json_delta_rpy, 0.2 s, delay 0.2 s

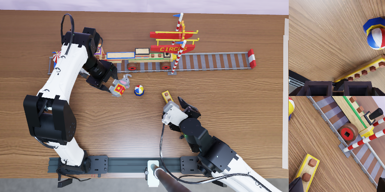R 221 -113 181, 83 29 -48, 55 -58 60, 54. L 305 130 162, -23 -42 -88, 87 -49 1, 55. Camera 40 21 912, 28 -2 -96, 0 -100 2

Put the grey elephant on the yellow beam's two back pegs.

{"right": {"position": {"x": 2.3, "y": 16.4, "z": 1.4}, "rotation": {"roll": -3.5, "pitch": -4.3, "yaw": 6.3}, "grip": 0.57}, "left": {"position": {"x": -0.1, "y": -0.1, "z": 0.6}, "grip": 0.15}}
